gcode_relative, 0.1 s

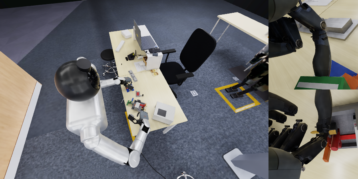R 322 -159 71, -31 13 -94, 40 92 0, 38, tips 22 90 51, 6 152 133, -22 87 78, -43 102 82, -63 120 75. L 377 264 43, 4 -7 -100, -92 -38 -1, 19, tips 20 -60 63, 14 -129 133, -18 -101 59, -38 -117 63, -56 -130 67. Camera 177 -462 1081, 19 52 -83, 94 -34 0

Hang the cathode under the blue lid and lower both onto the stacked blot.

T1 G91 G1 X0.0 Y0.0 Z0.0 A0.0 B0.0 C0.0 S39.6
T2 G91 G1 X0.1 Y-0.1 Z0.8 A0.0 B0.0 C0.0 S0.0
